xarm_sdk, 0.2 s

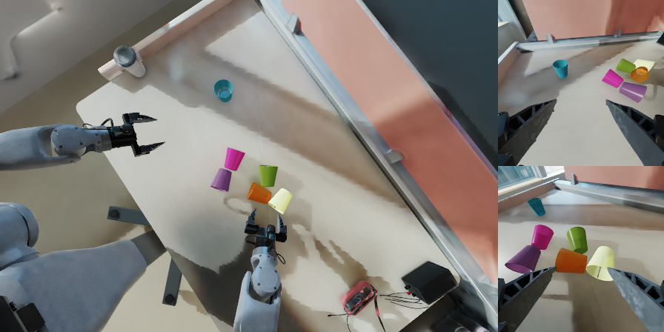R 500 -151 129, 51 51 -69, 63 -77 -10, 82. L 352 302 184, 78 -20 -60, -26 -97 0, 83. Camera 506 -28 997, 5 6 -100, 82 -57 0
right.set_servo_cartesian([500.4, -150.9, 129.2, -171.9, -45.5, 33.8])
right.set_gripper_position(845)
left.set_servo_cartesian([352.3, 301.7, 184.3, -179.6, -53.4, -15.2])
left.set_gripper_position(850)

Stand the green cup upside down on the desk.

right.set_servo_cartesian([519.6, -131.7, 119.5, -171.2, -44.3, 36.7])
